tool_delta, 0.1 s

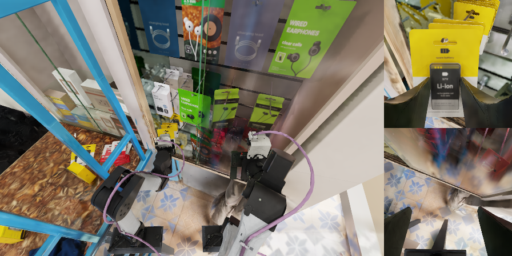R 177 563 274, -3 56 83, 100 1 2, 87. L -155 730 498, -11 1 99, 99 0 11, 38. Camera 866, -2 78 62, 100 3 0

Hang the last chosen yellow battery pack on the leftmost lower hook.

R500500500500500500500 L501498500501501499462
